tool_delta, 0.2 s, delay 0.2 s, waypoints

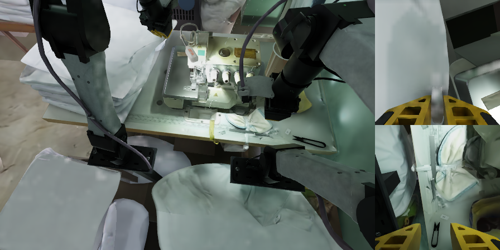R 203 416 231, 0 100 1, 18 -1 98, 26. L -100 428 548, 17 98 13, 90 -10 -43, 8. Camera 581, -4 91 41, 100 4 0

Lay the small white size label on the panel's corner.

R446503529503498516507 L538517505499502485492
